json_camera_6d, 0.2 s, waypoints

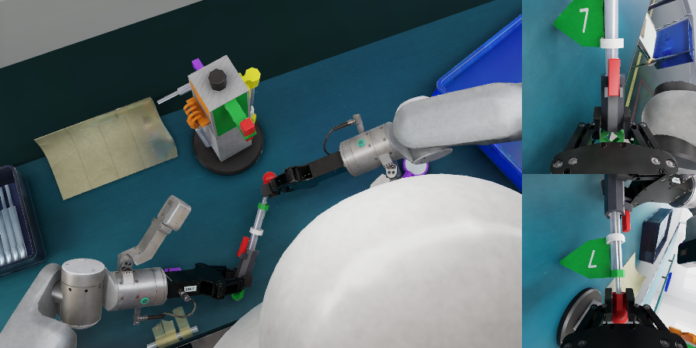R 19 25 957, -84 35 41, -46 -8 -88, 15. L -35 170 971, 86 0 51, 49 24 -84, 24. Camera 1034, 0 -27 -96
{"right": {"position": [0.019, 0.025, 0.957], "rotation": [0.275, 0.933, -0.231, -0.460, -0.083, -0.884], "gripper": 0.015}, "left": {"position": [-0.035, 0.170, 0.971], "rotation": [0.122, -0.970, -0.209, 0.492, 0.242, -0.837], "gripper": 0.024}}

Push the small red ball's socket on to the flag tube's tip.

{"right": {"position": [0.020, 0.032, 0.958], "rotation": [0.285, 0.930, -0.231, -0.444, -0.085, -0.892], "gripper": 0.000}, "left": {"position": [-0.034, 0.165, 0.970], "rotation": [0.118, -0.969, -0.217, 0.488, 0.247, -0.837], "gripper": 0.000}}
